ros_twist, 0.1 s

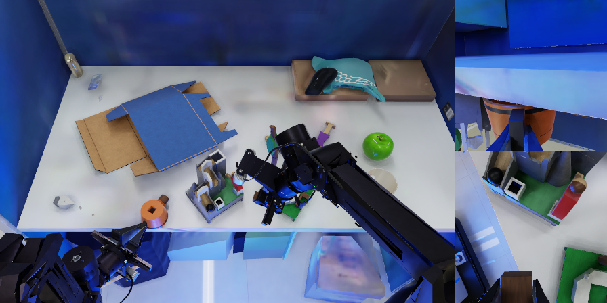R 363 -90 134, 20 44 -87, 91 -42 0, 20. L 352 193 21, 80 -53 -29, 55 84 -1, 9. Camera -6 3 854, 57 -3 -82, -6 -100 0

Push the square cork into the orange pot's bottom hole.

right_twist: {linear: {x: -0.003, y: 0.148, z: 0.014}, angular: {x: 0.00, y: 0.00, z: -0.12}}
right_gripper: {position: 0.000}
left_twist: {linear: {x: 0.003, y: -0.020, z: -0.011}, angular: {x: 0.00, y: 0.00, z: 0.00}}
left_gripper: {position: 0.000}
